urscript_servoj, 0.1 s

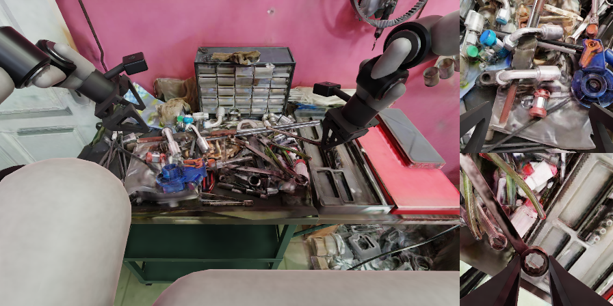R joints -106 40 -110 -86 110 45 -11, 457 -172 142, 13 22 -97, 49 -86 -13, 25. L joints -6 77 18 -128 29 42 -76, 495 266 188, 20 -54 -82, -94 -34 0, 89. Torso joints 539. Base. Camera 65 61 505, 70 0 -71, 1 -100 0
servoj([-1.8432, 0.7003, -1.9175, -1.4972, 1.9121, 0.7921, -0.1921]) # right
rq_move(184) # right
servoj([-0.0988, 1.3372, 0.3224, -2.2348, 0.5023, 0.7258, -1.3334]) # left
rq_move(2) # left
set_torso([0.539])
set_base([0.000, 0.000, 0.0000])

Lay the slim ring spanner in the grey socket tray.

servoj([-1.8222, 0.6862, -1.9089, -1.4468, 1.9293, 0.8054, -0.1921]) # right
rq_move(255) # right
set_base([0.000, 0.000, 0.0001])
